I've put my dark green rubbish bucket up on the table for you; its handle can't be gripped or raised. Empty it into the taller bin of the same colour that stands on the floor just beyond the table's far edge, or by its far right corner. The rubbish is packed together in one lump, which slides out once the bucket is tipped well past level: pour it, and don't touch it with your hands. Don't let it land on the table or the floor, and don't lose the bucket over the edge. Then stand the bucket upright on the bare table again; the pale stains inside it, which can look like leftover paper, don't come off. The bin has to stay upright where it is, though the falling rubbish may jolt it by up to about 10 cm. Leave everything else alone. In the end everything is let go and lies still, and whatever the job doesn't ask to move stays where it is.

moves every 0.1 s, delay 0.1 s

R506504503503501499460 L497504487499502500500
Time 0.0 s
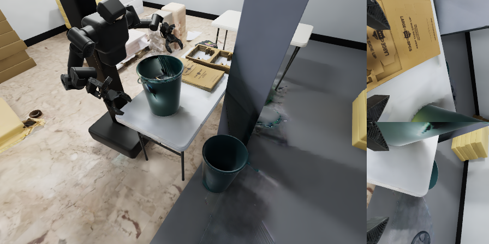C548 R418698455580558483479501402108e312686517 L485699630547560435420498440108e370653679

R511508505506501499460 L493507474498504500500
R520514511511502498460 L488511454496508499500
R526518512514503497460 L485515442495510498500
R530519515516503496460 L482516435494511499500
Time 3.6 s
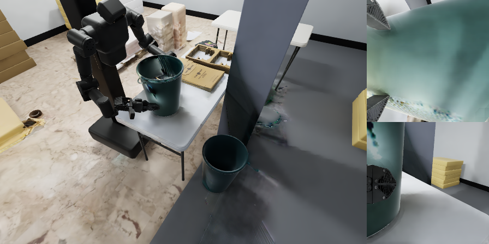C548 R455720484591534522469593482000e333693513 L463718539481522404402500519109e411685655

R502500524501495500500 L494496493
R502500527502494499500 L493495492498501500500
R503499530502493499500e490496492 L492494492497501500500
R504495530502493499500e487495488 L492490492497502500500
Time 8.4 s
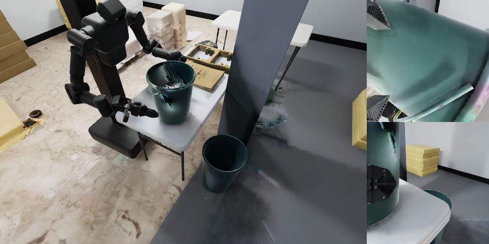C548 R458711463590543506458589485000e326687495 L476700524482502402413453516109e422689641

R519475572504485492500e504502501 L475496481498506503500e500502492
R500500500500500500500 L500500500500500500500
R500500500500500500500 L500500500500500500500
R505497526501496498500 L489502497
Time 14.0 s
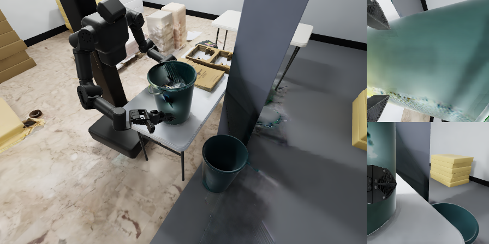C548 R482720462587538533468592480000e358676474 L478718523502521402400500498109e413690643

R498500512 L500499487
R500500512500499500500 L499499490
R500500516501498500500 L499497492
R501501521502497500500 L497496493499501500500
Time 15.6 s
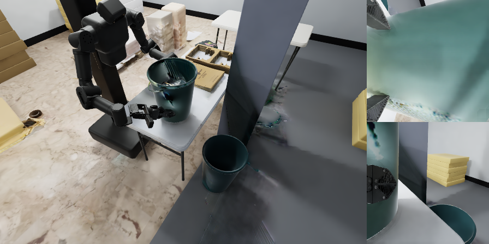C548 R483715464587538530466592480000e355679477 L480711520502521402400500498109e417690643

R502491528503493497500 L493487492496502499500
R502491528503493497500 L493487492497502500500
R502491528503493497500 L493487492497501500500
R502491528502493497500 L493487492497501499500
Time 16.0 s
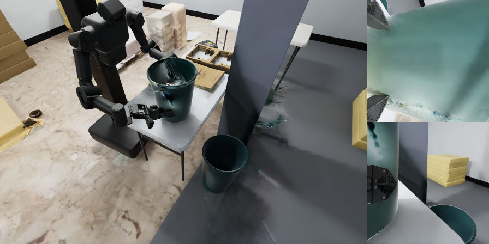C548 R483715464587539530466592480000e355679477 L479711520502521402400500498109e417690643

R502490528502493497500 L494487492496502499500
R502491528503493497500 L494488492496502500500
R502491528503493497500 L494487492497502500500
R502491528503493497500 L494486492497502500500
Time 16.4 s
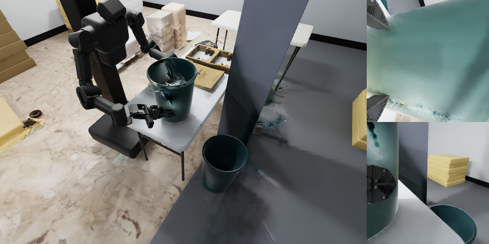C548 R482715464587539530466592480000e355679477 L479712520502521402400500498109e417690643

R503490528502493497500 L494486492496502499500
R503490528502493497500 L494486492496502499500
R503490528502493497500 L494486492496502499500
R503490528503493497500 L494487492497502500500
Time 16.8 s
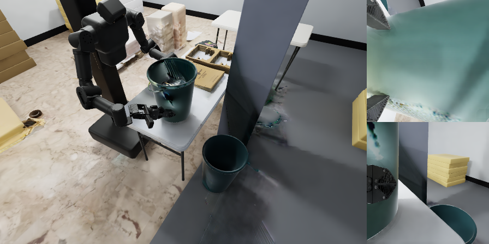C548 R482715464587539530466592480000e355679477 L479711520502521402400500498109e417690643

R503491528503493497500 L494487492497502500500
R502491528502493497500 L494486492496502499500
R502491528502493497500 L494486492496502499500
R502491528502493497500 L494486492496502499500
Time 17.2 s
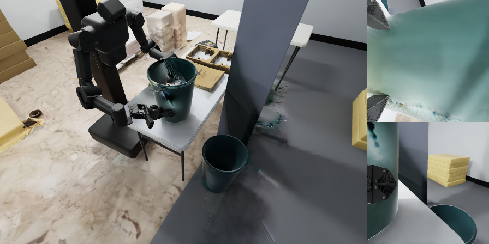C548 R483715464587539530466592480000e355679477 L479711520502521402400500498109e417690643

R503491528503493497500 L494487492497502500500
R503491528503493497500 L494487492497502500500
R502491528502494497500e502504506 L494486492496502499500
R502491528502494497500e502504506 L494486492496502499500
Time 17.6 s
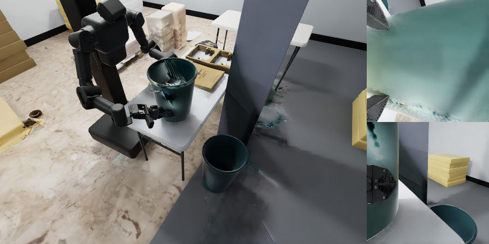C548 R482715464587539530466592480000e355679477 L479712520502521402400500498109e417690643

R503491528503493497500 L494486492496502499500
R503491528503493497500 L494487492497501499500
R503491528503493496500 L494487492497501500500
R503491528503493496500 L494487492497502500500
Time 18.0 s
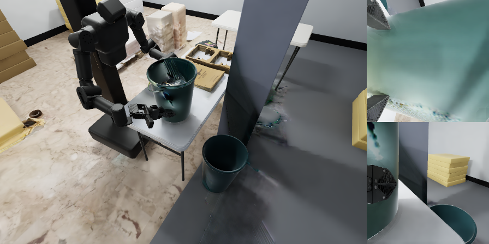C548 R482715464587539530466592480000e355679477 L479711520502521402400500498109e417690643

R503491528502493497500 L494488492496502500500
R503491528502493497500 L494487492496502499500
R503491528502493497500 L494487492496502499500
R502492528502494497500 L494487492497502499500
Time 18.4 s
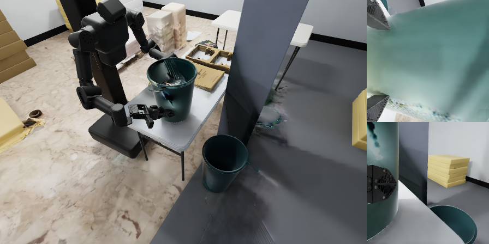C548 R482715464587538530467592480000e355679477 L479711520502521402400500498109e417690643

R502492528502494497500 L494487492497502500500
R503491528503493497500 L494487492497502500500
R504490528503493497500 L495486492496501499500
R504490528503493497500 L494486492496501499500
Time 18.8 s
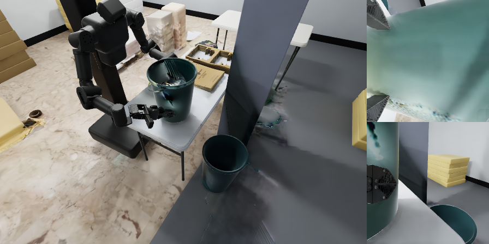C548 R482715464587539530466592480000e355679477 L479712520502521402400500498109e417690643

R503491528503494497500 L494486492496502499500
R501488526502494497500 L495483490495503504500
R500485524502495497500 L496480488494503508500
R501479520503495497500 L497474484492503513500
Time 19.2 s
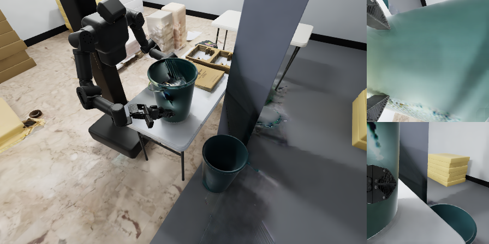C548 R482714463587539529466592480000e354679477 L479711519500519402400494499109e417690641

R501477518502495497500 L498472483490503516500
R501477517502496496500 L499471483490503517500
R501476518502496496500 L499473484491503517500
R501480517502496497500 L499474484491502517500
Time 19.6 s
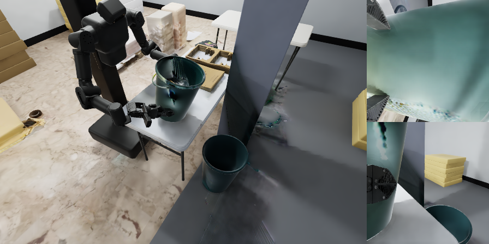C548 R481709460588539527465592481000e353679477 L481705516495510401405469502109e420691636

R501480516501496497500 L500475484491502517500e510500487
R501482517501496497500 L500477483492502518500e511499488
R502483516502496497500 L498480483494502517500
R502484516502496497500 L498482483494501518500
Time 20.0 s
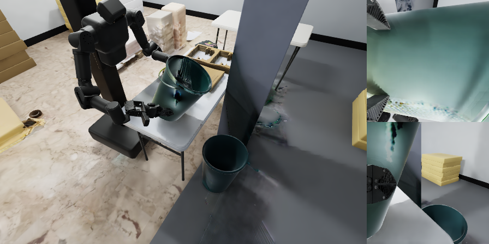C548 R480706457588541524463591482000e352679477 L483701512494501400416445505109e422691631

R502485517501496496500 L499481483493501518500
R501488517501496496500 L499481483493500518500
R500492517502496498500 L500481483493499518500e507499489
R501492518502496498500 L500483483494500518500e509498492
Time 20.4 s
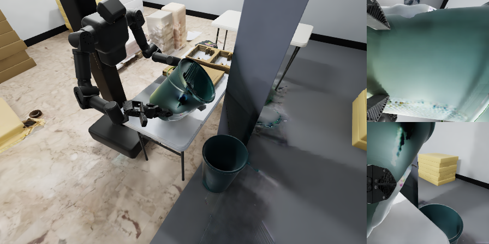C548 R479705454589541522462591483000e351679477 L485700509499494400434425505109e423692626

R502492517501496497500 L498485483495501517500
R501492517501496497500 L498484483495500518500
R501491518501496497500 L499483483495499518500
R502492518501496497500 L500482483495498518500e503499492
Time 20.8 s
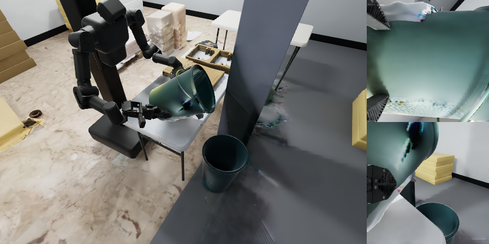C548 R478705450589541518462591484000e350679477 L487701505504493400456410505109e424692623

R502492518501496498500 L499482484496498518500e504499496
R501493517501496498500 L494484483497500517500
R501492516501497498500 L493484482497500518500
R502491516501496497500 L496482482498499518500
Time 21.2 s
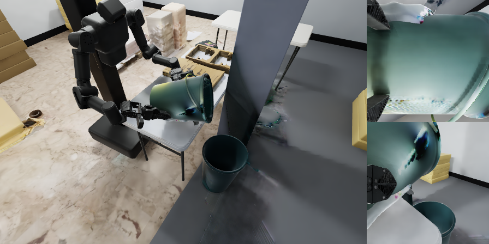C548 R477705448589542516460591485000e349679477 L490701502512496401478402501109e424692621

R502491517502496497500 L497481483498499517500e500500493
R502492517502496498500 L495481483498499517500e501500497
R501495516501497498500 L492482481499500517500
R502494515501497498500 L491481480499500515500
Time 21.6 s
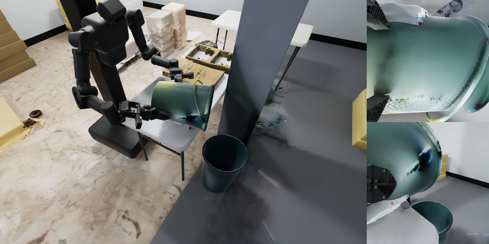C548 R476704446590542514460591486000e349679477 L493702499518505402505400496109e422692618

R503493517501496498500 L492478482498499513500
R509490520501495498500 L497475485497500510500e507498499
R515488520501495498500 L500471485496501507500e516496504
R515490521501494498500 L498473485497502503500
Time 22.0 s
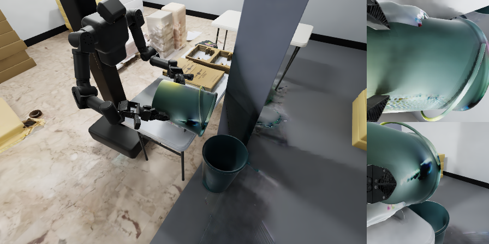C548 R477702443590542511460591487000e349679476 L496702497522514403526404492109e422692615

R517489520501494498500 L500470484497502504500
R521486520501494498500 L504467483497502507500e517494494
R520486522501494498500 L503468484496501505500e519494499
R515491524501494498500 L498472485496502502500
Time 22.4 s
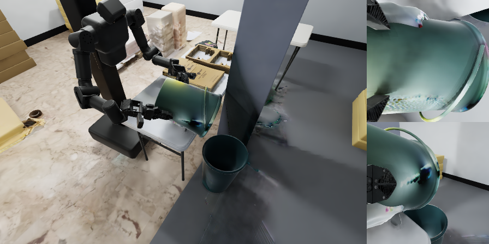C548 R482697442591541511461591487000e354677475 L501699495523519405535407490109e427691615

R512495525501494499500 L493474485496503502500
R512496525501494499500 L493474485496503501500
R512496526501494499500 L493474485495503501500e516493504
R511496526501494499500 L493474485495503501500e519492508
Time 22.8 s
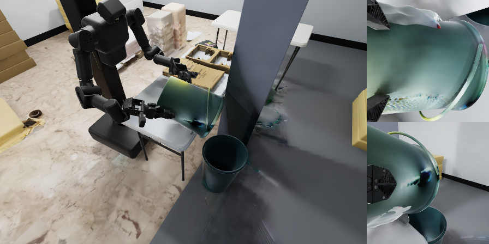C548 R485695441591541510461591487000e356676474 L503698495523521405540409489109e430689616

R509498527501493499500 L490475485495503500500
R509499526501493499500 L489475485495503500500
R509500527501493499500 L490476486495503501500e511495501
R509500528501493499500 L490476486495503501500e514493502
